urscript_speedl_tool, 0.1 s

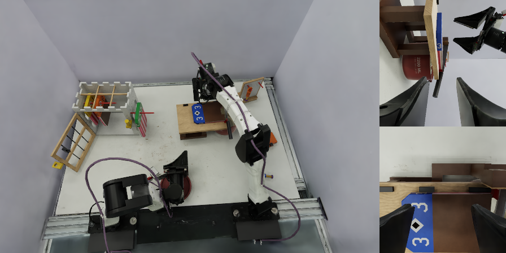R 72 799 611, -8 80 59, 99 2 12, 74. L -31 851 334, -6 0 100, 0 -100 0, 34. Camera 995, -1 87 49, 100 1 0

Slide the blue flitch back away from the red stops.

speedl(in_tool([-0.006, -0.029, 0.008, 0.09, -0.04, -0.05]), a=5) # right
rq_move(39) # right
speedl(in_tool([0.000, 0.000, 0.000, 0.00, 0.00, 0.00]), a=5) # left
rq_move(156) # left
